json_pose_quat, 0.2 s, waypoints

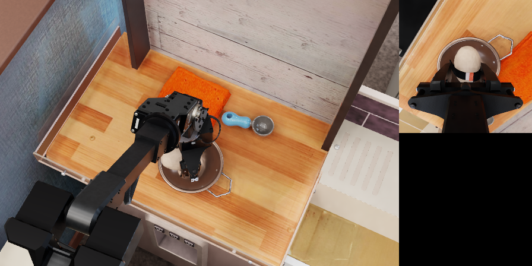R 274 33 62, -1 0 -100, 76 65 -1, 41. Camera -14 -139 861, 38 20 -91, 46 -89 0
{"arm": {"position": [0.274, 0.033, 0.062], "rotation": [0.007, -0.419, -0.908, 0.002], "gripper": 0.041}}

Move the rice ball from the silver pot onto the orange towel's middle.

{"arm": {"position": [0.283, 0.037, 0.064], "rotation": [0.004, -0.442, -0.897, 0.000], "gripper": 0.000}}
